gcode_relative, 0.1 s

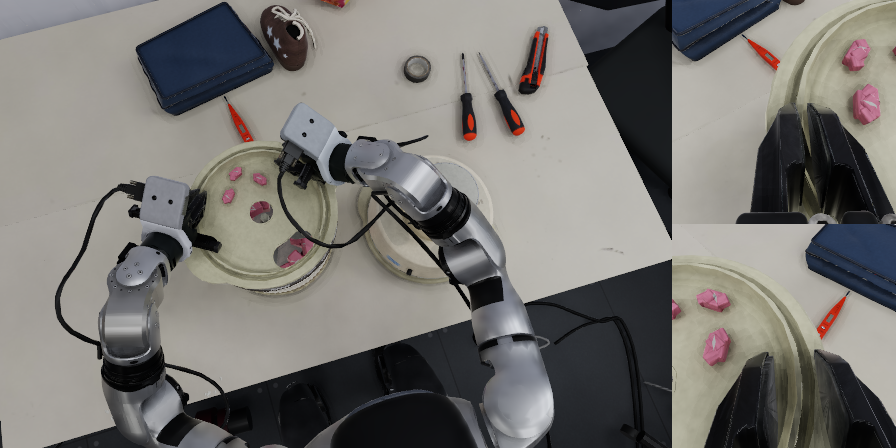R 411 20 203, 56 63 -54, 75 -66 0, 23. L 389 154 195, 71 -43 -55, -52 -86 0, 6. Camera 138 30 831, 24 -7 -97, -30 -95 0

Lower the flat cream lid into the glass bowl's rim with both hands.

T1 G91 G1 X-0.1 Y0.0 Z-1.4 A0.0 B0.0 C0.0 S22.1
T2 G91 G1 X0.0 Y0.0 Z0.0 A0.0 B0.2 C0.1 S0.0
